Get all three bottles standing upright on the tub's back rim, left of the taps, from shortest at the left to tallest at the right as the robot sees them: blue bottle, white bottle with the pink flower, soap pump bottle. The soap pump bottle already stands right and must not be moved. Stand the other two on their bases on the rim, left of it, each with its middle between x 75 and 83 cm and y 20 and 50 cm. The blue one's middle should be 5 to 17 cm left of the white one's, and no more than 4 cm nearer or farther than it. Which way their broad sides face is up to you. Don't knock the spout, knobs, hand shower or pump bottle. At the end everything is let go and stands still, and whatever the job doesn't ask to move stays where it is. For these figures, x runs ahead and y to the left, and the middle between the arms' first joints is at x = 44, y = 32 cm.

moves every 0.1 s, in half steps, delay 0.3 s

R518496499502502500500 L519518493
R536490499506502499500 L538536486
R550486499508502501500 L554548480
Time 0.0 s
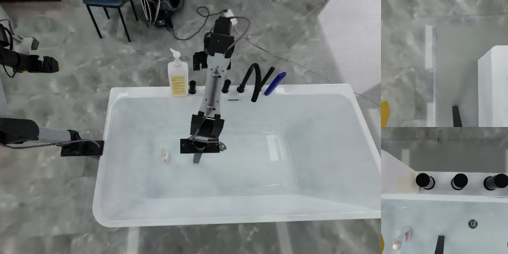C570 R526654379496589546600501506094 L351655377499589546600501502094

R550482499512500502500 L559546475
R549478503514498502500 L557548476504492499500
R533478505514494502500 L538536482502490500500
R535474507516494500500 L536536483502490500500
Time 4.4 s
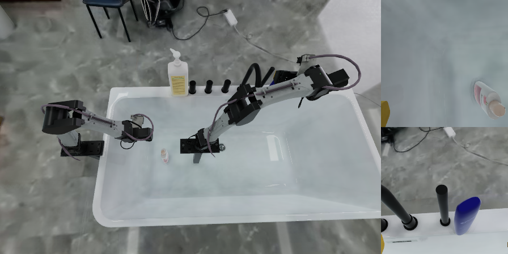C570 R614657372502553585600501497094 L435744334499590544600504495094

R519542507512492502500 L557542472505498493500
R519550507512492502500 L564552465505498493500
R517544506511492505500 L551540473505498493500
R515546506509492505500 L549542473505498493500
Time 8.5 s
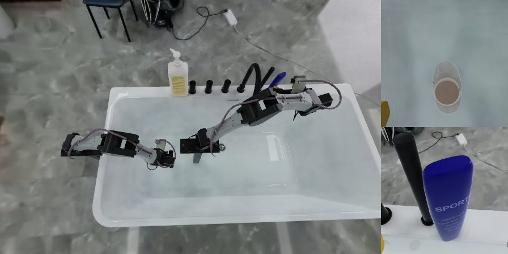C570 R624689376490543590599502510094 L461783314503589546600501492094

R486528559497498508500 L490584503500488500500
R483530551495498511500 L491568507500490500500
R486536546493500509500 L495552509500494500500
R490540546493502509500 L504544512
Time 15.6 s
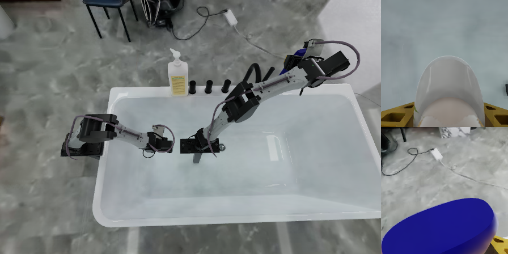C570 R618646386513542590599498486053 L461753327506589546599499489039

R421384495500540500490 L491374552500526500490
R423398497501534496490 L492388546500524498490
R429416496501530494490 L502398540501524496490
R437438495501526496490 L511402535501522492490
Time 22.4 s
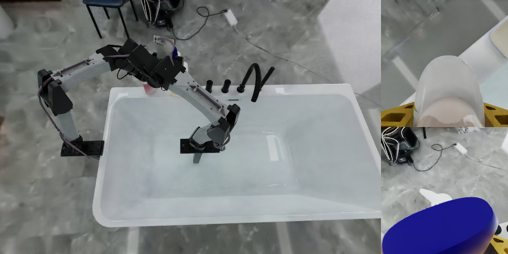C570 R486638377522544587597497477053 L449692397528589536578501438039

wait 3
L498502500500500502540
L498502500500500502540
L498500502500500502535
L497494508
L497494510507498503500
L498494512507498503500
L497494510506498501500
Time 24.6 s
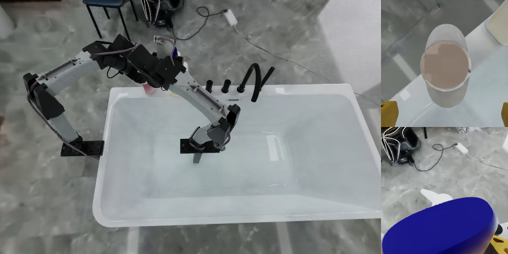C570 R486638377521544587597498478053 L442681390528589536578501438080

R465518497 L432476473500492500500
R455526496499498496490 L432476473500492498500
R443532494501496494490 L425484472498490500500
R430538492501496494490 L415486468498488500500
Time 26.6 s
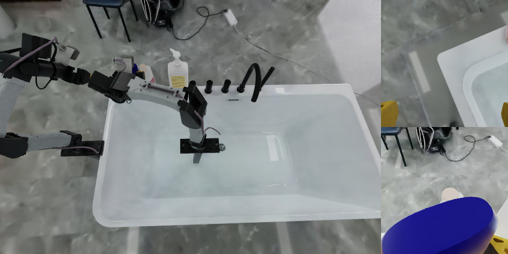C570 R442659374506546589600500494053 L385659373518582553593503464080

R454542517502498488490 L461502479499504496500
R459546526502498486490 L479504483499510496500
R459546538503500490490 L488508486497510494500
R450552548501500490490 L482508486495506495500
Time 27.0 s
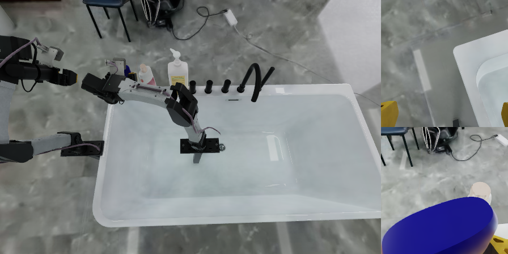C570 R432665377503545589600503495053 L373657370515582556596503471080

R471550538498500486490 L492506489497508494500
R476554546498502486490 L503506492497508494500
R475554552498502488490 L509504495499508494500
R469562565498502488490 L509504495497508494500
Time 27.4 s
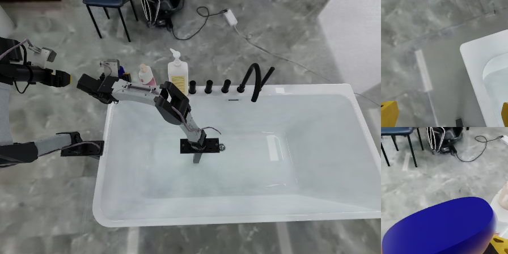C570 R423670381502544590600503496053 L368657369514582556596503471080

R481558549496502486490 L509504495497506494500
R486566544496500486490 L509506495497506494500
R486564542499500490490 L508504497
R488568542499500490490 L504504497
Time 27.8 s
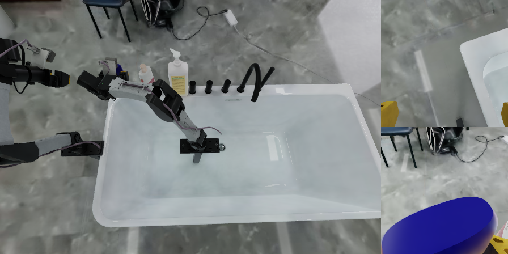C570 R418677389504543590600503494053 L367657368516582556595502470080

R499568535496502484490 L502504498
R503566524494500485490 L502504500
R503558518496500488490 L500504500
R504554516497500490490 L500504500
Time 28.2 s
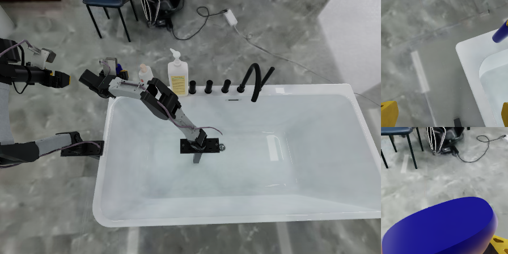C570 R415683395504543590600504494053 L368657368518581555595500468080

R510554511496500486490 L500504500
R513562508494500485490 L500504500
R515566506494500485490
R517570504492500483490
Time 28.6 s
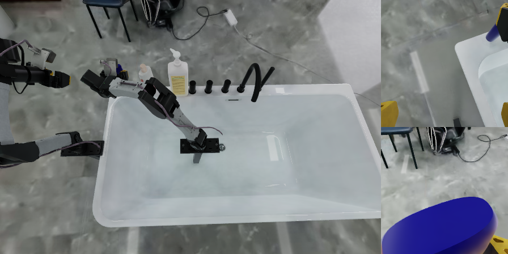C570 R413686398503542591600505494053 L368657368519581555595500467080

R519570503492502483490
R519570503492502483490
R519570503493502483490
R519566503494502485490
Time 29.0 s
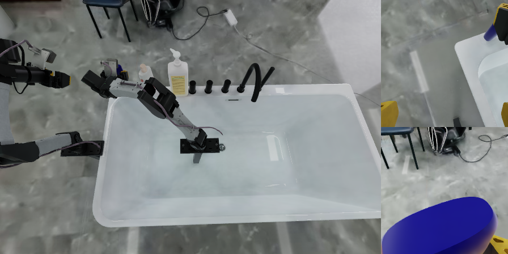C570 R413688398503542591600505494053 L369657368519582555595500467080

R519560503494502485490
R521554503494502485490
R518550501494502487490
R518550501494502487490
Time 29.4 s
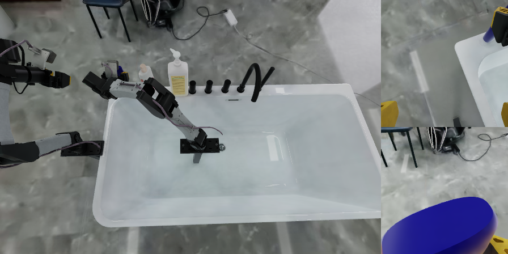C570 R413691398504542591600504494053 L369657368519582555595500467080

R518552501494502487490
R516544502494500487490
R510528503497500492490
R504508501
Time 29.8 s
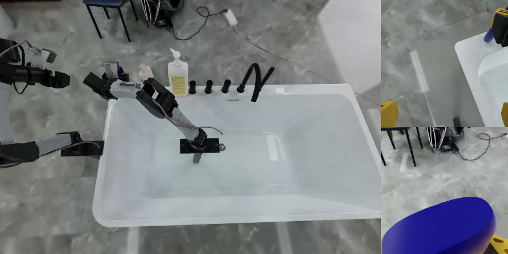C570 R414693398504543590600502494053 L368657368519582554595500467080

hold
hold
R502502500500500498528
R502502500500500498528
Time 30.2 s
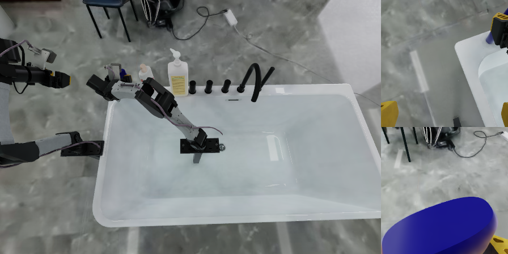C570 R415697399506544590600499493053 L368657368519582554595500467080

R502502500500500498523
hold
hold
hold
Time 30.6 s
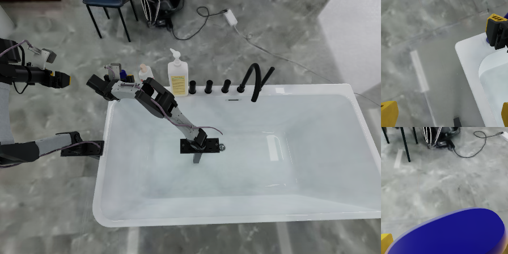C570 R415697399507544590600498494079 L368657368519582554595500468080

hold
R499488480
R496474460
R492442430
R480406406504500512500
R469368395509500523500
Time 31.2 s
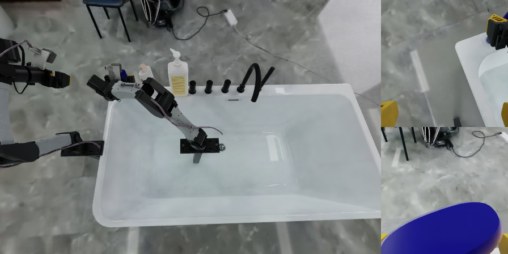C570 R417698398509545589600495493080 L368657368519582554595500468080

R468370434513502535500
R473368439513504536500
R484390446510504527500
R485400450510504527500
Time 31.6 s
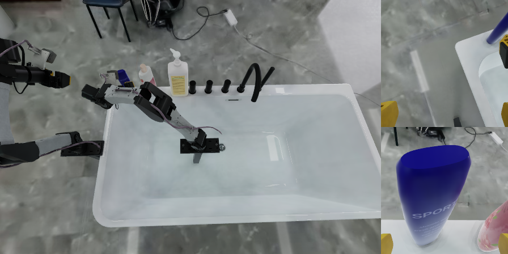C570 R417693384512547587599483496080 L368657368519582554595500468080

R479424463508502527500
R483444478507502523500
R488458490505502520500
R491466491504502516500
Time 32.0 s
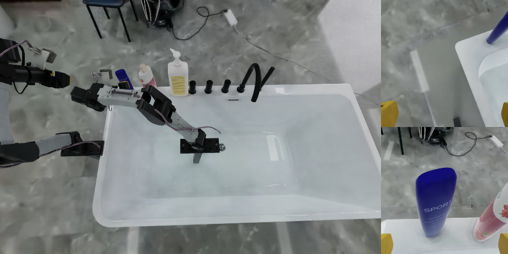C570 R416681376511545588599488494080 L368657368519582554595500468080

R491466491504500514500
R489466492504500514500
R491474491503500510500
R495480493501498508500
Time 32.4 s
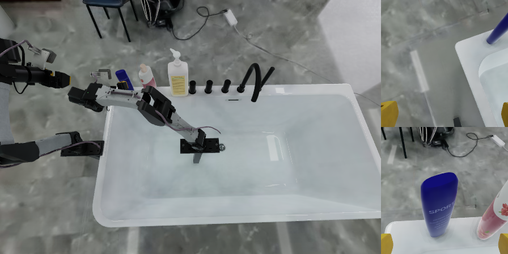C570 R415679376510545589599492493080 L368657368519582554595500468080

R497490496
R502494500
R504494499
R504496499
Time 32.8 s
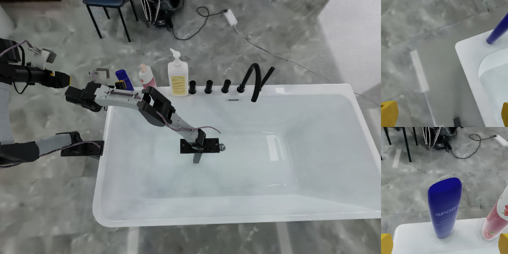C570 R413676375508544590600497493080 L368657368519582554595500468080

hold
R502506500
R502512500
R502512500
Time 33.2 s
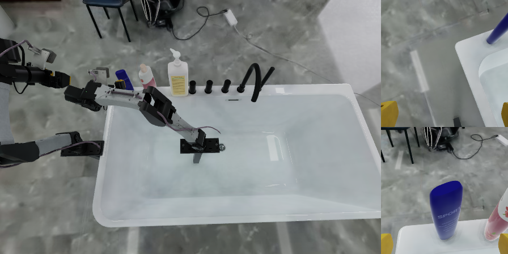C570 R413674375507544590600500493080 L368657368519582554595500468080

R500508500
R500506500
hold
hold
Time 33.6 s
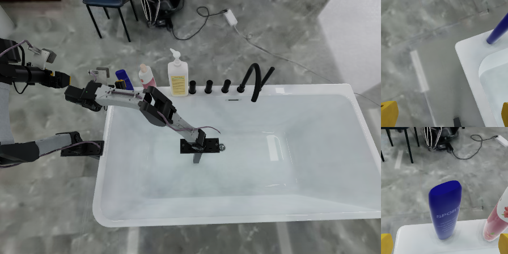C570 R414675375507544590600498493080 L368657368519582554595500468080

hold
hold
hold
hold
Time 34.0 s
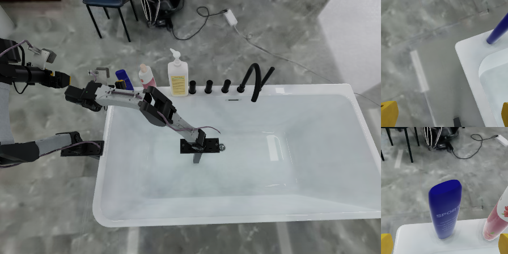C570 R414675374507544590600498493080 L368657368519582554595500468080

hold
hold
hold
hold
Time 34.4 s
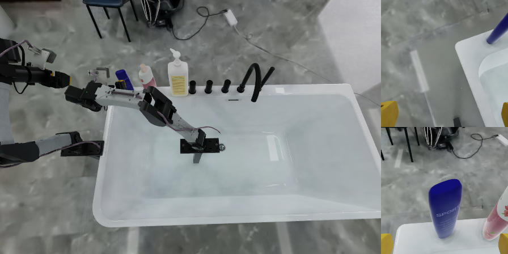C570 R414675374507544589600498493080 L368657368519582554595500468080

hold
hold
hold
hold
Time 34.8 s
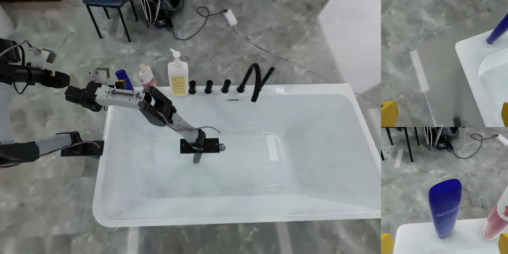C570 R414675374507544589600498493080 L368657368519582554595500468080

done
